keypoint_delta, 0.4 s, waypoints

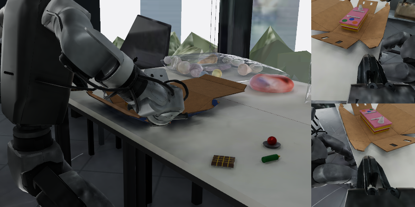R -9 278 866, -19 47 86, 97 -1 22, 0. L -212 281 1180, 71 47 -53, -60 1 -80, 0. Camera 326, 0 27 96, 100 0 0

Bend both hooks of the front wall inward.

R498502498498500499498500499
